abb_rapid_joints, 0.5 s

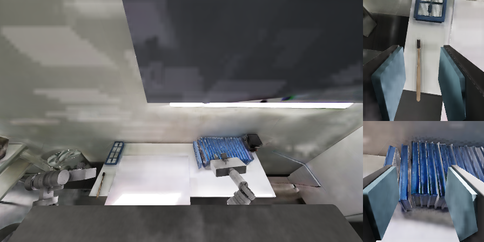R joints 91 -102 56 84 -44 -44 -137, 447 -222 208, 83 9 -55, 11 -99 1, 39. L joints -82 -93 81 -126 2 88 4, 359 522 197, 48 9 -87, 13 -99 -3, 26. Torso joints 119. Base. Camera 72 2 880, 71 0 -70, 0 -100 -1
T_ROB_R: MoveAbsJ [90.8,-101.7,55.8,84.3,-44.3,-43.9,-137.4], vmax, fine, tool0;
T_ROB_R: g_MoveTo 38.6;
T_ROB_L: MoveAbsJ [-82.2,-93.1,80.7,-125.7,2.1,88.5,3.7], vmax, fine, tool0;
T_ROB_L: g_MoveTo 26.2;
Set_torso [119.0];
Set_base [0.0,0.0,0.0];

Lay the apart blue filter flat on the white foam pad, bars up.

T_ROB_R: MoveAbsJ [85.5,-105.8,47.6,78.0,-61.9,-41.7,-121.8], vmax, fine, tool0;
T_ROB_R: g_MoveTo 31.0;
T_ROB_L: MoveAbsJ [-96.5,-103.5,58.5,-125.8,4.7,101.3,26.2], vmax, fine, tool0;
T_ROB_L: g_MoveTo 24.9;
